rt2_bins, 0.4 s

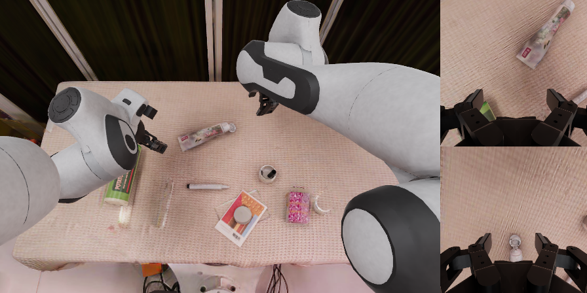R 663 -93 122, -6 16 -98, -94 -35 0, 60. L 529 208 120, 24 -21 -95, -53 -85 6, 85. Camera 212 0 838, 39 1 -92, 4 -100 0

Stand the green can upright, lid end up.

0 128 128 128 128 128 128 75 94 179 121 152 153 190 1
